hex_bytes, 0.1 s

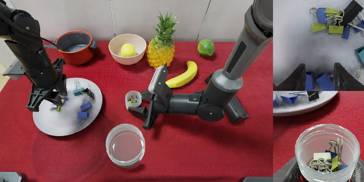R -9 433 268, -84 44 31, 35 1 94, 51. L -229 378 253, 0 100 -3, 11 3 99, 28. Camera 458, -1 81 59, 100 1 0

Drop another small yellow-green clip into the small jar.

80080080080080080087C801804801800800800BA1
